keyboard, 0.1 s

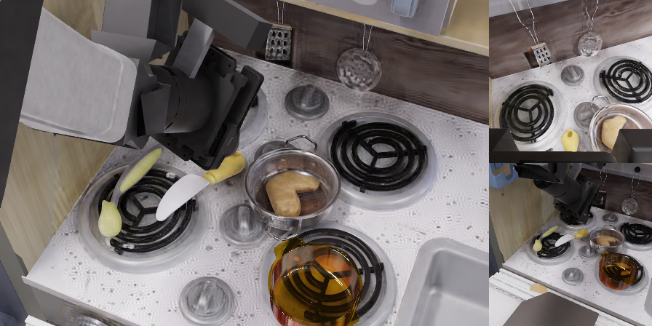R -29 571 483, 47 66 59, 76 4 -65, 36. Camera 645, 0 78 62, 100 0 0

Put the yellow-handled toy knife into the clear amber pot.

> x1
